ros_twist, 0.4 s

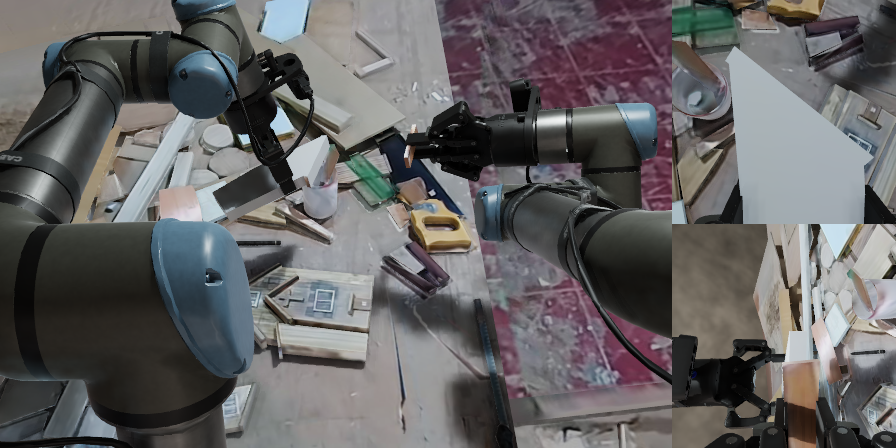R 642 -123 271, 25 92 -32, -9 -30 -95, 21. L 645 81 207, -8 -29 -95, -92 -35 18, 72. Camera -113 3 990, 64 -1 -77, -1 -100 0

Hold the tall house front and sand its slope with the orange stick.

right_twist: {linear: {x: 0.000, y: 0.001, z: -0.001}, angular: {x: 0.00, y: 0.00, z: 0.00}}
right_gripper: {position: 0.000}
left_twist: {linear: {x: -0.032, y: -0.022, z: -0.014}, angular: {x: 0.02, y: 0.00, z: -0.03}}
left_gripper: {position: 0.033}
